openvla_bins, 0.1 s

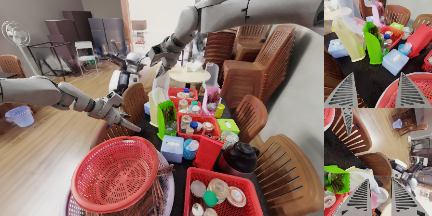R -39 -199 704, -42 23 88, -41 -91 5, 59. L -154 80 709, 56 37 74, 57 48 -67, 119. Base. Camera 746, 1 -81 -58

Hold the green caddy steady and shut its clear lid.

128 128 128 128 128 128 129 128 128 128 128 128 128 255 132 128 127
